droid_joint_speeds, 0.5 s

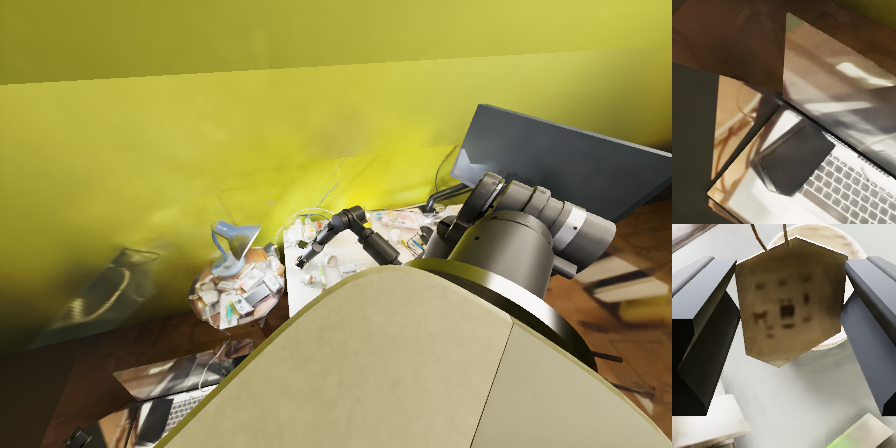R joints -87 75 99 -94 28 72 -28, 576 -367 85, 48 15 -87, 34 -94 2, 36. L joints -80 -90 105 -99 19 44 -22, 596 409 98, 74 1 -68, 1 -100 0, 78. Torso joints 155. Base. Head -49 46. Camera 98 -46 876, 46 -52 -72, -75 -67 0

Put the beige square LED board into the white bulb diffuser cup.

[0.06, 0.01, 0.02, 0.32, 0.07, -0.24, -0.12, 0.64, 0.00, 0.00, 0.00, 0.00, 0.00, 0.00, 0.00, 0.00, 0.000, 0.000, 0.000, 0.000, 0.00, 0.00]
